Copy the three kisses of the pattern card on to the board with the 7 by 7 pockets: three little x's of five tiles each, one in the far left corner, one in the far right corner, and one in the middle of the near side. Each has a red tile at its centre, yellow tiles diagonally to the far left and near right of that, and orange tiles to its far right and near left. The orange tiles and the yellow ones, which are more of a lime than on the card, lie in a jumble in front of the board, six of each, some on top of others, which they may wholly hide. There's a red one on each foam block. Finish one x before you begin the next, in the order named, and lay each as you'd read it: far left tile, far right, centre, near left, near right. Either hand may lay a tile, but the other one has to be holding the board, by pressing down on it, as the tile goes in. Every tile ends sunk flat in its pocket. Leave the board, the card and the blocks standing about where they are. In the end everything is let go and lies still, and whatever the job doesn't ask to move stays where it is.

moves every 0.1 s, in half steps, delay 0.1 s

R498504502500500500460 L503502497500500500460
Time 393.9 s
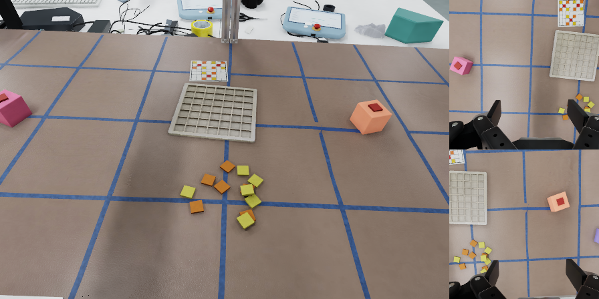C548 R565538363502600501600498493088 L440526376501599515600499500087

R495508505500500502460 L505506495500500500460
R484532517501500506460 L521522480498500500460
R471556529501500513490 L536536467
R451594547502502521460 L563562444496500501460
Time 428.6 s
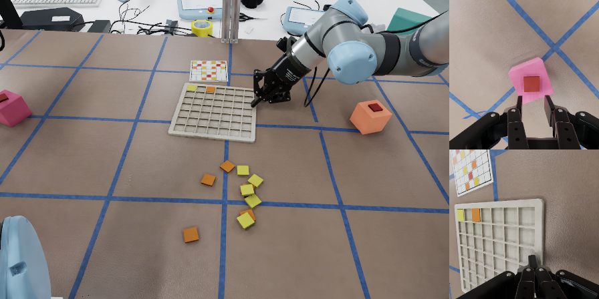C548 R523622403446584506583555491000 L362600385500600500568500427033

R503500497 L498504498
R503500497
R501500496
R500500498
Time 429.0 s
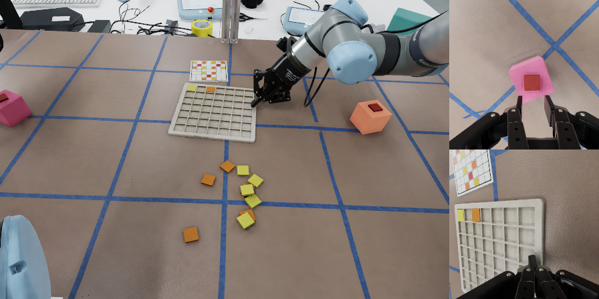C548 R523622403446584506583555491000 L361600385500600500568500427033

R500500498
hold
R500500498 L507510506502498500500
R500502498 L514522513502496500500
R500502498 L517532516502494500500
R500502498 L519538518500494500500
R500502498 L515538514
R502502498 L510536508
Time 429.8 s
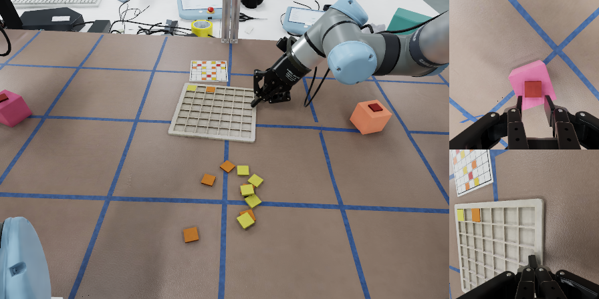C548 R523622403446584506583555491000 L363603387500600500570500428033

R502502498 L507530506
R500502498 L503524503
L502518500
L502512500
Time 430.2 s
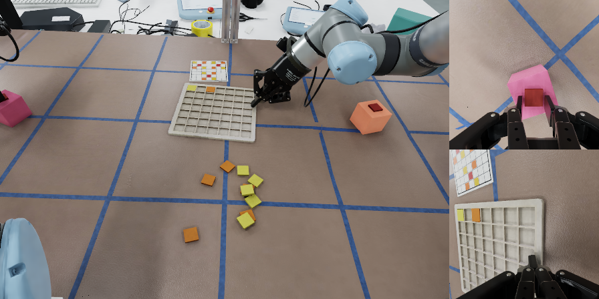C548 R523622403446584506583555491000 L364607387500600500571500429033

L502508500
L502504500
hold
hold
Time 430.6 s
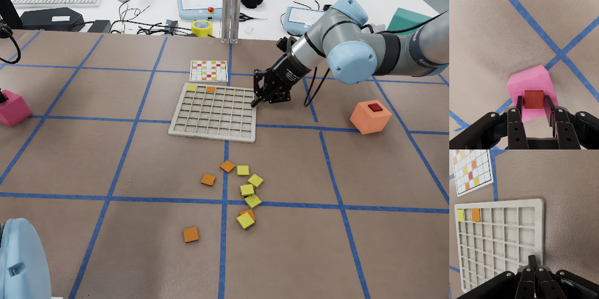C548 R523622403446584506583555491000 L364608388500600500571500429033

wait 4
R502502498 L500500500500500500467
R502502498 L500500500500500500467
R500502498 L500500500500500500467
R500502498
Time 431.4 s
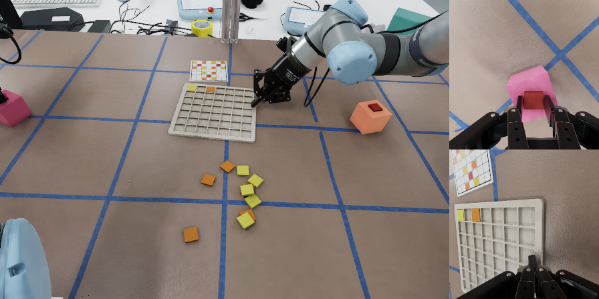C548 R523622403446584506583555491000 L364608388500600500571500429029

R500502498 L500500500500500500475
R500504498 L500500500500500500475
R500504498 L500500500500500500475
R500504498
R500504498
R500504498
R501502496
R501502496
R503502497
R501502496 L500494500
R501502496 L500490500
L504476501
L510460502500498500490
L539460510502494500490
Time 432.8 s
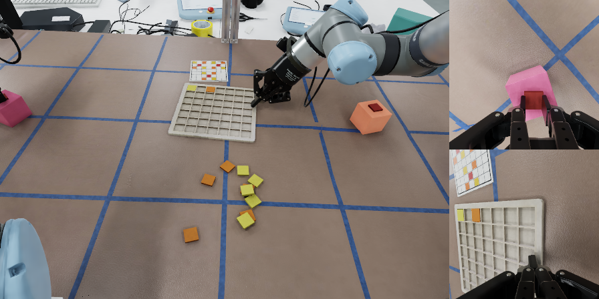C548 R523622403446584506583555491000 L364608387500600500571499429025

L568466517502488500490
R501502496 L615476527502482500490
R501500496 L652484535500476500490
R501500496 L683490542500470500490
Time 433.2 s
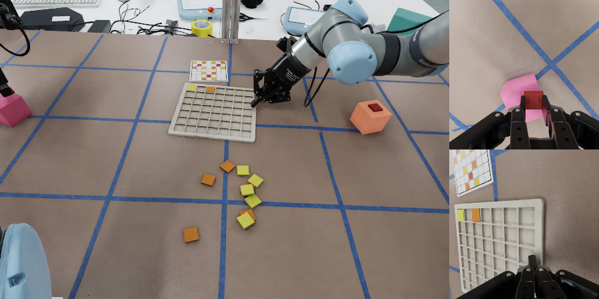C548 R523622403446584506583555491000 L372604389500600500573500432025

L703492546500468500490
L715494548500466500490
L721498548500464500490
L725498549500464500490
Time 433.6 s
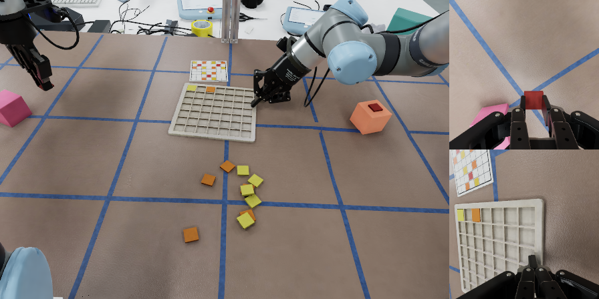C548 R523622403446584506583555491000 L395603394500600500582500442025

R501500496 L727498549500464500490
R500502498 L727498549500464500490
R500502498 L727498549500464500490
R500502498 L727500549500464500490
